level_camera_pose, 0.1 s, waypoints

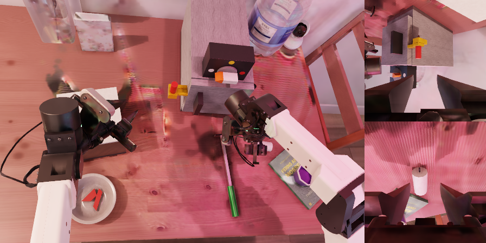R 344 786 299, 41 90 12, 9 -17 98, 46. L -32 615 290, 59 43 69, -76 0 65, 36. Camera 847, 14 91 39, 99 -15 0
R586697325541590512509483598046 L492654322559543569424500565036

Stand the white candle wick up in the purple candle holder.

R586697323540591510509486599047 L492654323559543569424500565036
